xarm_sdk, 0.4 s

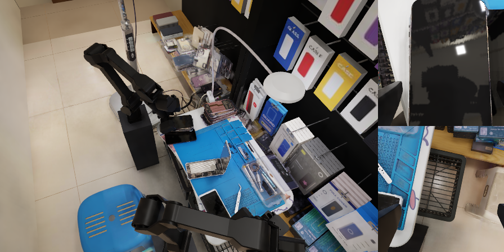R 242 -412 181, 38 11 -92, 26 -96 0, 86. L 161 183 50, 43 -9 -90, -21 -98 0, 86. Camera -18 -472 975, 21 54 -82, 94 -35 1
right.set_servo_cartesian([241.6, -412.0, 180.7, -179.9, -23.5, 15.2])
right.set_gripper_position(850)
left.set_servo_cartesian([160.9, 183.0, 49.9, -179.8, -26.2, -12.4])
left.set_gripper_position(846)

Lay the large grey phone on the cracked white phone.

right.set_servo_cartesian([241.6, -412.3, 180.5, -179.9, -23.4, 15.2])
left.set_servo_cartesian([160.9, 183.2, 50.3, -179.8, -26.2, -12.4])
left.set_gripper_position(599)
